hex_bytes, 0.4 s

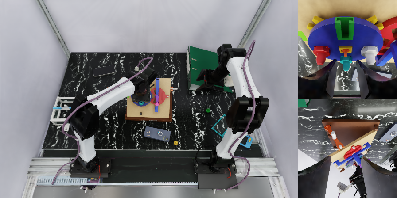R 247 757 530, -26 96 8, -8 6 -100, 56. L -46 838 493, 1 91 41, 100 0 -3, 37. Camera 968, -1 86 51, 100 1 0

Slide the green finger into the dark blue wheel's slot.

9E487299C7A69FC8E85978CF7C770376E7A1757911
